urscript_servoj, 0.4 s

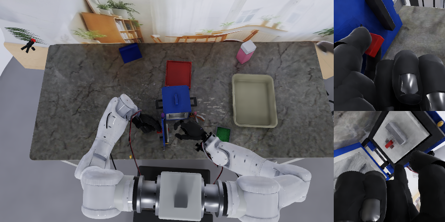R joints -71 -42 13 -96 -18 -15 -36, 301 9 109, -19 97 -17, -98 -19 2, 16, tips -5 -132 208, 1 -148 195, -25 -123 111, 3 -113 108, 6 -116 93. L joints 73 -65 -65 -76 19 43 -78, 323 84 60, -23 -97 5, -5 -4 -100, 7, tips 26 146 191, 31 156 179, -4 137 98, 19 125 96, 23 129 78. Camera -14 32 1277, 34 2 -94, 4 -100 0
servoj([-1.2381, -0.7299, 0.2235, -1.6694, -0.3155, -0.2534, -0.6316]) # right
rq_move(214) # right
set_thumb([-0.005, -0.132, 0.208]) # right
set_index([0.001, -0.148, 0.195]) # right
set_middle([-0.025, -0.123, 0.111]) # right
set_ring([0.003, -0.113, 0.108]) # right
set_little([0.006, -0.116, 0.093]) # right
servoj([1.2741, -1.1280, -1.1368, -1.3189, 0.3282, 0.7473, -1.3586]) # left
rq_move(237) # left
set_thumb([0.026, 0.146, 0.191]) # left
set_index([0.031, 0.156, 0.179]) # left
set_middle([-0.004, 0.137, 0.098]) # left
set_ring([0.019, 0.125, 0.096]) # left
set_little([0.023, 0.129, 0.078]) # left

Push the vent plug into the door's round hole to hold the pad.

servoj([-1.2346, -0.7138, 0.2301, -1.6814, -0.3096, -0.2487, -0.6302]) # right
rq_move(206) # right
set_index([0.001, -0.147, 0.195]) # right
servoj([1.0735, -1.1298, -0.9563, -1.1141, 0.2984, 0.5492, -1.4373]) # left
rq_move(255) # left
